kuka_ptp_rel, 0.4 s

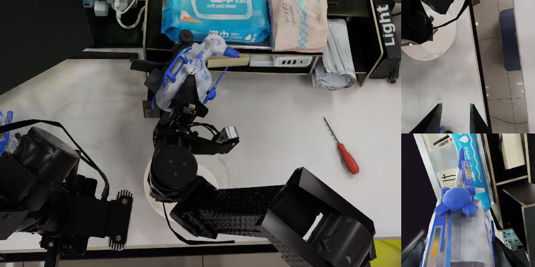R joints 50 121 61 67 61 100, 425 -25 169, 98 -18 4, 8 25 -96, 69. L joints -41 70 69 -66 8 61, 195 115 189, 18 -37 -91, -95 17 -25, 29. Camera -5 -2 849, 45 -6 -89, -4 -100 5

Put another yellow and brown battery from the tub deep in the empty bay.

R: PTP_REL {A1 0.12, A2 -4.16, A3 2.20, A4 -15.54, A5 0.14, A6 -9.10}
R: GRIP(28.7)
L: PTP_REL {A1 -1.91, A2 -4.44, A3 -15.61, A4 11.97, A5 -5.39, A6 27.20}
L: GRIP(30.0)
